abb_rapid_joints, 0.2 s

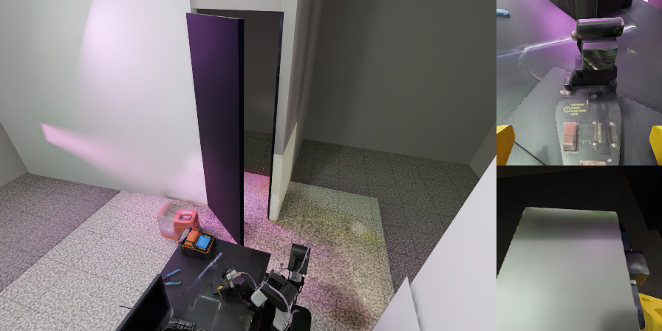R joints 91 129 22 12 56 99, 132 -71 41, 82 -4 -57, -7 -100 -4, 57. L joints -20 90 21 40 10 7, 341 77 195, 75 -45 -48, -53 -85 -3, 94. Camera -4 747 1519, 26 -77 -58, -95 -32 0
T_ROB_R: MoveAbsJ [90.9,128.9,21.7,11.9,55.7,98.8], vmax, fine, tool0;
T_ROB_R: g_MoveTo 57.1;
T_ROB_L: MoveAbsJ [-19.8,90.4,21.1,39.8,10.2,6.7], vmax, fine, tool0;
T_ROB_L: g_MoveTo 94.0;

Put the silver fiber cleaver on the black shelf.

T_ROB_R: MoveAbsJ [84.7,131.5,21.4,16.6,56.4,92.4], vmax, fine, tool0;
T_ROB_R: g_MoveTo 17.3;
T_ROB_L: MoveAbsJ [-20.8,101.7,20.9,52.3,9.6,4.5], vmax, fine, tool0;
